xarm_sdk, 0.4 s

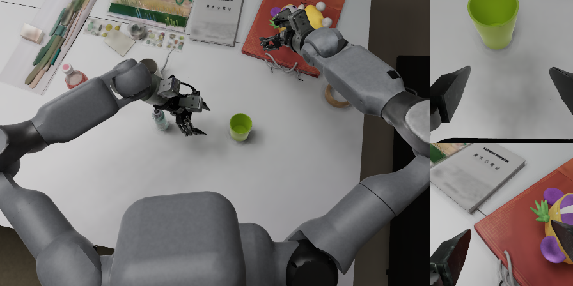R 716 -268 166, 67 26 -69, 49 -86 14, 84. L 434 -39 126, -11 -61 -79, -98 21 -2, 80. Camera 22 -45 1159, 31 -1 -95, -7 -100 -1
right.set_servo_cartesian([715.5, -267.7, 165.6, 168.4, -45.1, 37.7])
right.set_gripper_position(812)
left.set_servo_cartesian([433.8, -39.5, 125.6, -178.3, -38.1, -103.1])
left.set_gripper_position(767)

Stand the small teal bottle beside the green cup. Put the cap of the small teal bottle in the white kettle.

right.set_servo_cartesian([619.9, -171.8, 153.5, 171.2, -54.1, 42.0])
right.set_gripper_position(778)
left.set_servo_cartesian([466.3, 12.0, 147.1, -177.7, -23.3, -131.1])
left.set_gripper_position(651)
